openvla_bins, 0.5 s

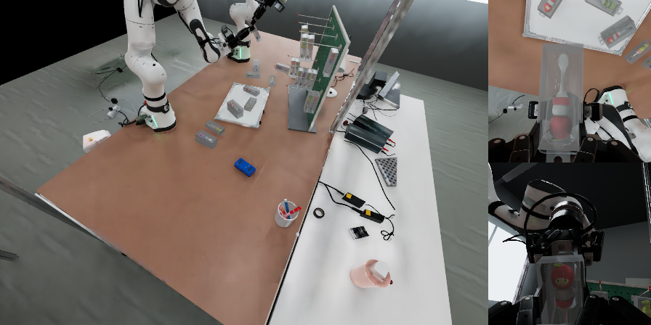R 49 -814 1168, 86 -41 -30, 7 67 -74, 46. L 49 -834 1150, -63 59 50, 6 68 -73, 46. Camera 876, 6 -60 -80

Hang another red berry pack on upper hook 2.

128 128 128 128 128 128 14 127 129 129 128 128 128 216
